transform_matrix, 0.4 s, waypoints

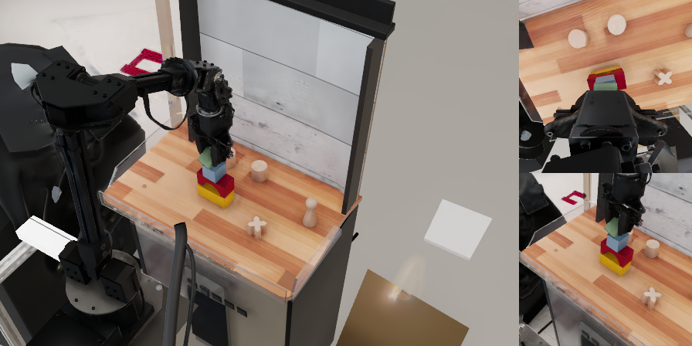R 287 17 113, 0 1 -100, -28 -96 -1, 29. Camera -285 -423 843, 58 35 -74, 52 -85 0
matrix: 0.959 -0.285 -0.005 0.287 -0.285 -0.959 0.011 0.017 -0.007 -0.009 -1.000 0.113; gripper: 0.029

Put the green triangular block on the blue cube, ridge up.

matrix: 0.959 -0.284 -0.001 0.288 -0.284 -0.959 0.013 0.017 -0.004 -0.012 -1.000 0.103; gripper: 0.018
